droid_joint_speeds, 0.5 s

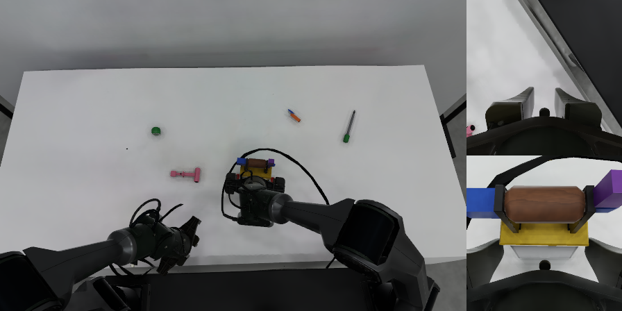R joints 51 124 -69 -45 37 -80, 299 -6 82, 50 -6 -87, -11 -99 0, 99. L joints -45 84 -21 -8 24 -92, 122 165 105, 3 -16 -99, -83 55 -11, 25. Camera 20 38 954, 38 2 -93, -1 -100 -2

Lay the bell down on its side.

[-0.03, 0.12, -0.04, -0.08, -0.05, 0.07, 0.00, 0.00, 0.00, 0.00, 0.00, 0.00, 0.00, 0.75]
